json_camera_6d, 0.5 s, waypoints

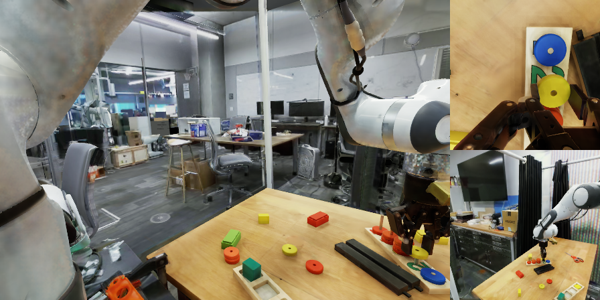R 413 211 483, 2 98 20, -100 2 3, 35. Camera 366, -3 -98 -20
{"arm": {"position": [0.413, 0.211, 0.483], "rotation": [-0.027, 0.196, -0.980, -0.999, 0.018, 0.032], "gripper": 0.035}}

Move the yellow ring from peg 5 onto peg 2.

{"arm": {"position": [0.415, 0.214, 0.484], "rotation": [-0.028, 0.195, -0.980, -0.999, 0.019, 0.032], "gripper": 0.000}}
